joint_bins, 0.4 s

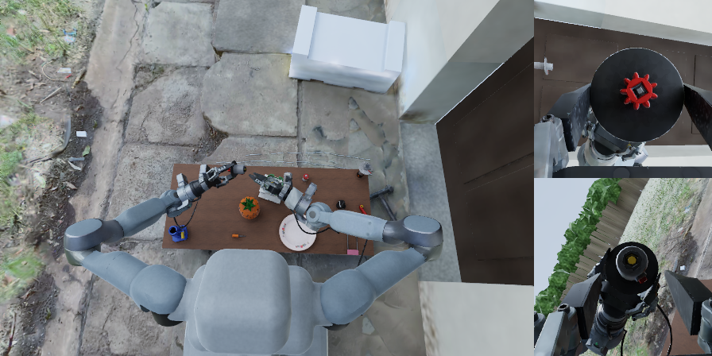R joints 5 34 -85 112 124 23 -26, 434 31 449, 50 86 -1, 43 -26 -87, 54. L joints 8 -26 74 -90 -146 26 56, 462 105 439, 44 -88 19, 8 25 97, 69. Camera 70 -38 1529, 31 1 -95, 3 -100 0

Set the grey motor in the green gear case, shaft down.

127 144 131 121 129 134 135 138 128 128 128 128 128 128 128 143
